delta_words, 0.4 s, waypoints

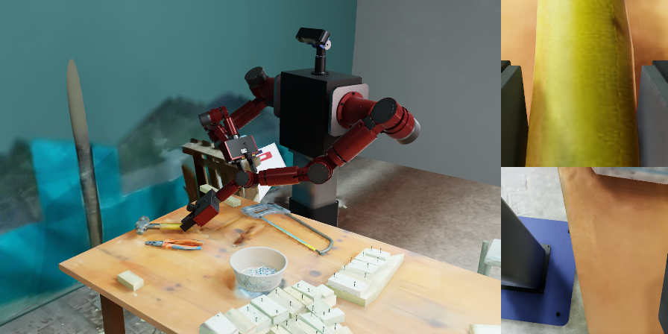R -7 718 1912, 38 82 -44, -76 0 -65, 48. L -237 809 1608, -77 64 -3, -4 0 100, 30. Camera 844, 0 34 94, 100 0 0

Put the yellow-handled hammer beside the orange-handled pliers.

R right 0 tipaway 0 close 1 L left 3 down 9 away 1 tipaway 0 open 23
